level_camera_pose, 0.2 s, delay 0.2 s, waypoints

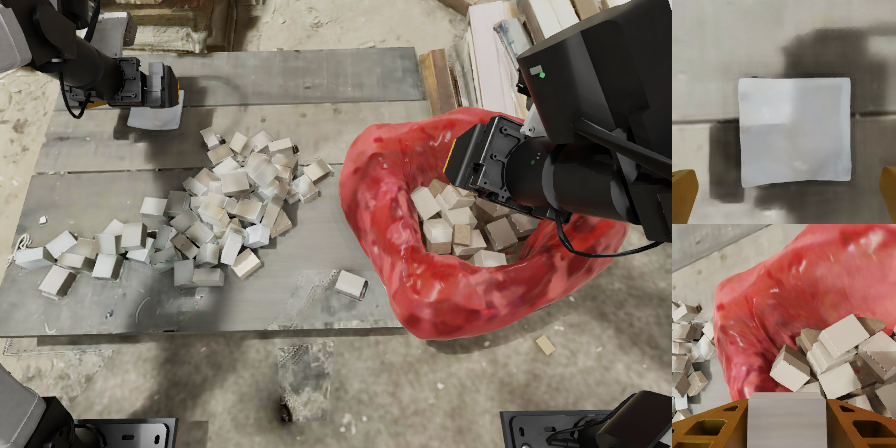R 154 358 222, -18 82 55, 93 32 -17, 34. L -309 489 432, 0 90 44, 100 -1 2, 93. Camera 554, 1 91 40, 100 -1 0
R539590306482582555593532483034 L423622358500590544600499502093

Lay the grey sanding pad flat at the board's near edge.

R539590306482582554593532484029 L426630363500590544600499503094
